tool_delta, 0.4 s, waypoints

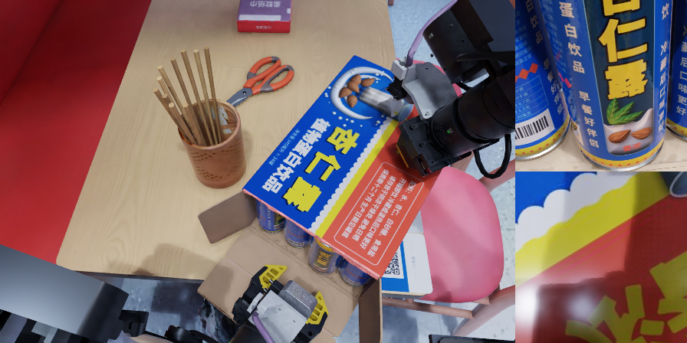R 196 429 279, -14 94 31, 91 0 41, 0. L 32 531 122, 58 25 78, 79 8 -61, 53. Camera 581, -4 86 51, 100 5 0

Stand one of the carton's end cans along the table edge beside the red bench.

R500500500 L525500500503515491509
